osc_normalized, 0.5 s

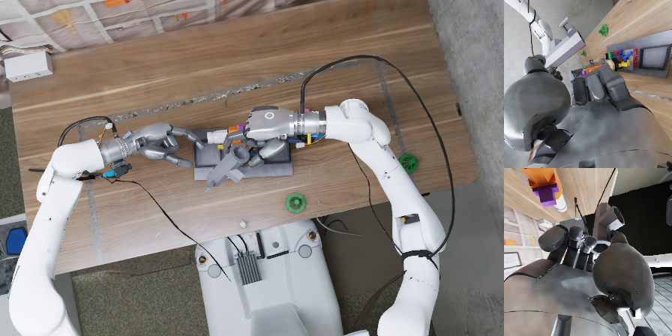R 488 14 375, -34 67 -66, -76 -61 -23, 37, tips -51 -136 240, -50 -186 240, -11 -127 172, 11 -127 167, 23 -134 139. L 512 121 360, -71 -65 -27, 65 -46 -61, 58, tips -80 131 220, -79 203 222, -32 148 127, -13 151 125, 2 166 111. Camera 290 20 1384, 16 -3 -99, -21 -98 0

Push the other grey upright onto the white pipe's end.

[0.014, 0.135, 0.011, 0.044, -0.001, 0.034, 1.00, 0.000, 0.000, 0.000, 0.000, 0.000, 0.000, 0.000, 0.000, 0.000, 0.000, 0.000, 0.000, 0.000, 0.000, 0.000, 0.000, 0.000, 0.000, 0.000, 0.000, 0.000, -0.29, 0.000, 0.000, 0.000, 0.000, 0.000, 0.000, 0.000, 0.000, 0.000, 0.000, 0.000, 0.000, 0.000, 0.000, 0.000]
